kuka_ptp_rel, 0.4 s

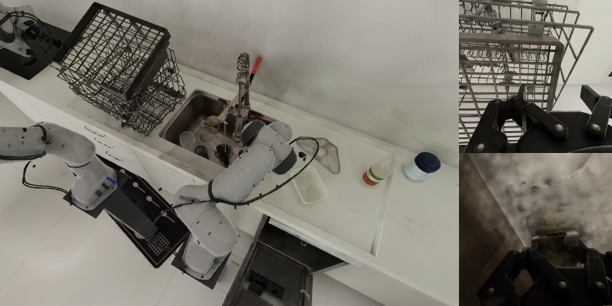R joints -20 70 20 -98 -81 153 88, 577 -272 11, 12 -16 -98, 43 90 -9, 62. L joints 3 -37 42 -136 6 130 41, 352 653 638, 49 2 -87, 0 100 2, 89. Camera -160 -481 1370, 45 24 -86, 47 -88 0

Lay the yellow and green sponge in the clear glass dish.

R: PTP_REL {A1 -0.35, A2 -0.50, A3 0.30, A4 -0.51, A5 0.13, A6 0.09, A7 -0.24}
R: GRIP(21.5)
